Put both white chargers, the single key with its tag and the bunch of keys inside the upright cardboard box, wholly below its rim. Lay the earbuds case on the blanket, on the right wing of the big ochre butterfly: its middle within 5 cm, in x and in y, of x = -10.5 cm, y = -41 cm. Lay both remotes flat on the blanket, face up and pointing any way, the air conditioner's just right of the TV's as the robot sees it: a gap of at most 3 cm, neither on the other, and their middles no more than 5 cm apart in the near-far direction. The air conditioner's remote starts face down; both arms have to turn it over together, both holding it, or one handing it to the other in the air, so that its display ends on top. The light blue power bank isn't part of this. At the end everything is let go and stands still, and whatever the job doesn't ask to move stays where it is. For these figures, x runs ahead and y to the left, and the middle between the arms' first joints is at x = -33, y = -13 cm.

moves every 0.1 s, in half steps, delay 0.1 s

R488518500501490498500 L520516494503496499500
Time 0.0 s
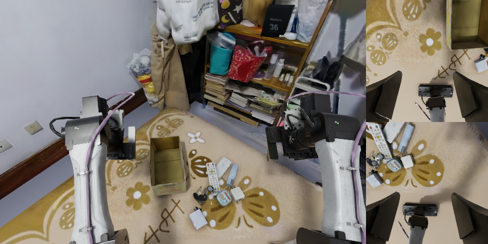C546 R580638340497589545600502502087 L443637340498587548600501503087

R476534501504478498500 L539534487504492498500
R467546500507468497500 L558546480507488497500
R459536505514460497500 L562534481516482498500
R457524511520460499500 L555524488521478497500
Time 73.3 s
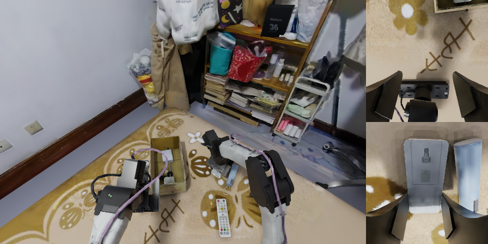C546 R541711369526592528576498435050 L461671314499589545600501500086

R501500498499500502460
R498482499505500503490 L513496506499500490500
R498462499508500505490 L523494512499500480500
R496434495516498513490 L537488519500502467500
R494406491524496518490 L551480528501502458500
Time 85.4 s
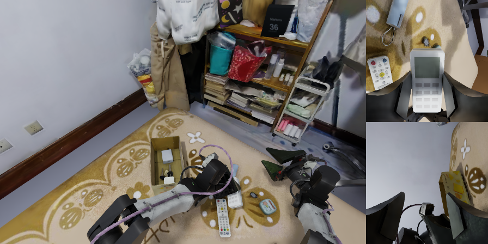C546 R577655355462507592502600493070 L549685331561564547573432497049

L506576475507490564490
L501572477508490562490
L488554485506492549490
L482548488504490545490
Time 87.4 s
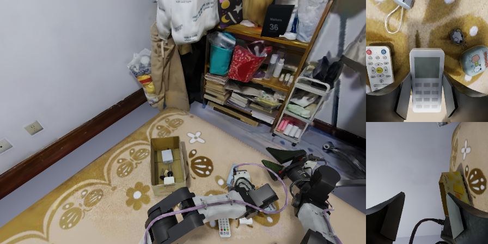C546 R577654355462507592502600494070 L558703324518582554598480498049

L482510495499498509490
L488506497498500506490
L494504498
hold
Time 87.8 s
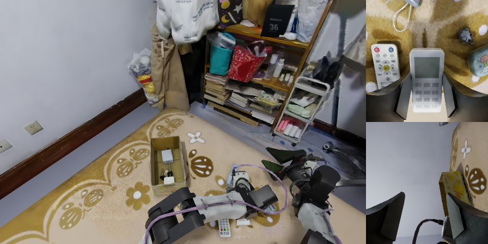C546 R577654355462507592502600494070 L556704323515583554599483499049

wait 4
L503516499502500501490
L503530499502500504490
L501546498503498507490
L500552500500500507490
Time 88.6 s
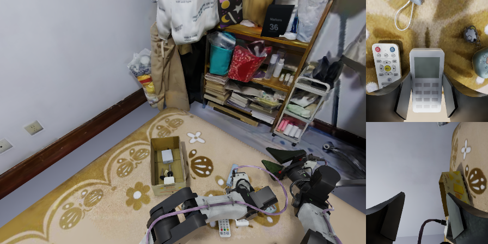C546 R577654355462507592502600494070 L555707323512583554599487499049

L503534502501498503514
L504516505501498498509
L507502504503498495508
L508498505503498495500
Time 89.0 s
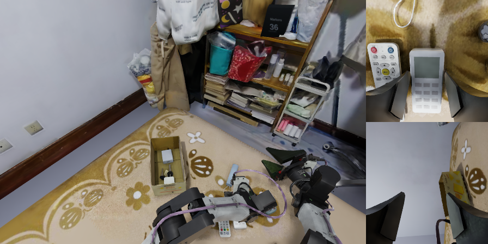C546 R577654355462507592502600494070 L554712322508584553600491499058

L507500504
L507500504
L508480503504500491500
L508460503505500489500
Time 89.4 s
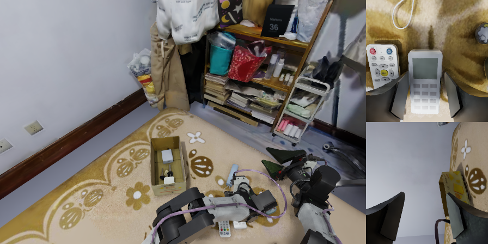C546 R577654355462507592502600494070 L555712323509584554599489499058

L508420503509500479500
L509378504512500470500
L509352504514500464500
L509348504515500462500
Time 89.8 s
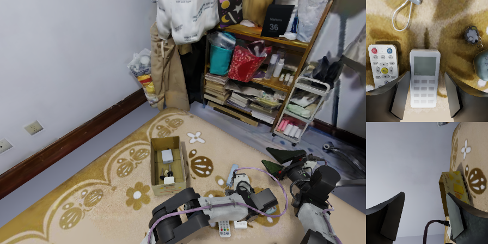C546 R577654355462507592502600494070 L557704323515581556599483499058

L503400499509500475500
L495452497503500488500
L493484496
L493490496
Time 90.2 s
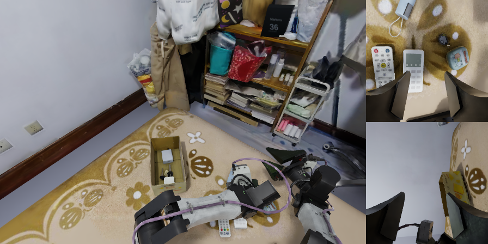C546 R577654355462507592502600494070 L558690324525576560596471498058

L493490496
L493490496
L493490496
L493490496
L498488496
L499490497
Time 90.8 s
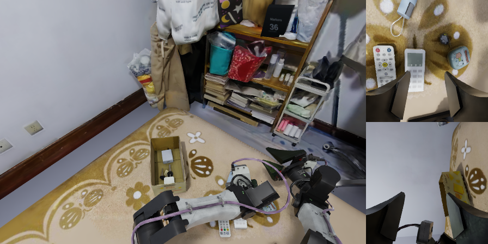C546 R577654355462507592502600494070 L558689324525576560596471498058

L501496498
hold
L501504498
hold
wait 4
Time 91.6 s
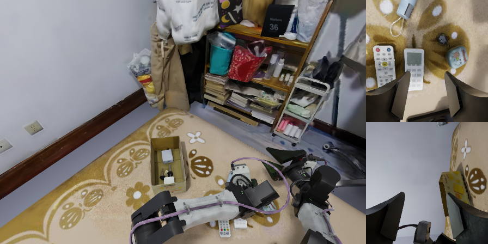C546 R577654355462507592502600494070 L558688324526575560595470498058

hold
hold
hold
hold
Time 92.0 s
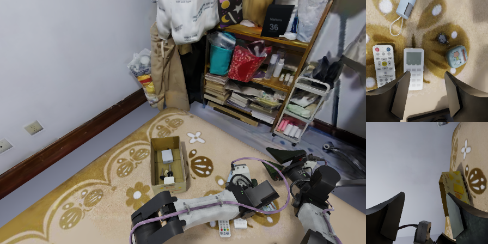C546 R577654355462507592502600494070 L558688324526576560595469497058

hold
hold
hold
hold
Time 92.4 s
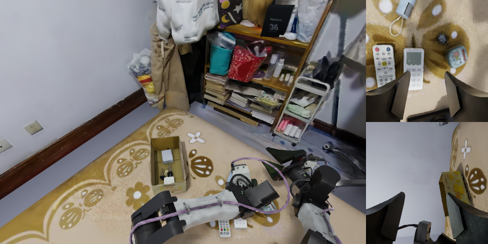C546 R577654355462507592502600494070 L558688324526576560595469497058

hold
hold
hold
hold
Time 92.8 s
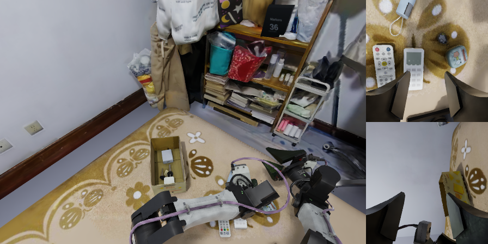C546 R577654355462507592502600494070 L558688324526576560595469497058

done
